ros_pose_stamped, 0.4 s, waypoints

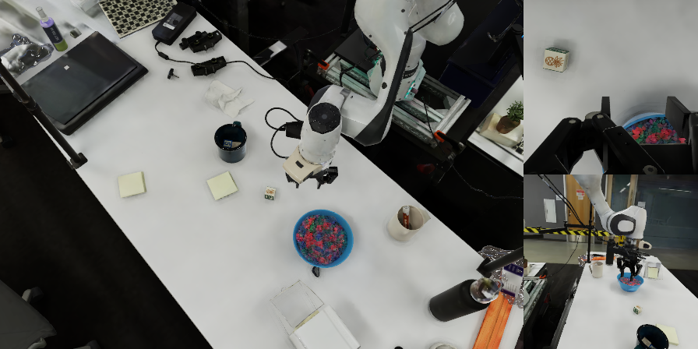R 538 44 144, -1 -3 -100, -63 78 -1, 57. Camera 1008 279 1188, -35 -30 -89, -66 75 0
pose: {position: {x: 0.5382, y: 0.0442, z: 0.1444}, orientation: {x: 0.333, y: -0.943, z: 0.010, w: 0.011}}
gripper: {position: 0.0570}

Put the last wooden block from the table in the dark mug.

pose: {position: {x: 0.5798, y: -0.0439, z: 0.1040}, orientation: {x: 0.244, y: -0.970, z: -0.001, w: 0.000}}
gripper: {position: 0.0563}
